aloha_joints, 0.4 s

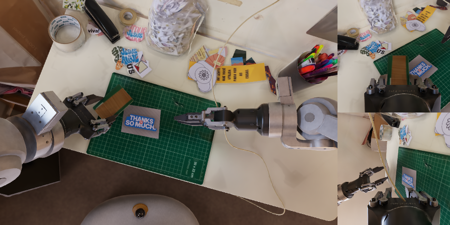R joints 11 36 -98 86 132 -31 -38, 412 -93 85, 7 93 -37, -2 -37 -93, 33. L joints 5 -29 64 -115 -77 33 -14, 443 75 68, 40 -47 -79, -76 -65 1, 53. Camera 303 2 700, 20 -11 -97, -2 -99 11
[0.089, -0.514, 1.121, -2.001, -1.349, 0.582, -0.238, 0.52, 0.201, 0.624, -1.709, 1.502, 2.297, -0.537, -0.661, 0.32]

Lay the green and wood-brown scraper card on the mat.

[-0.008, -0.549, 1.225, -1.886, -1.079, 0.464, 0.164, 0.41, 0.246, 0.645, -1.782, 1.502, 2.321, -0.513, -0.687, 0.31]
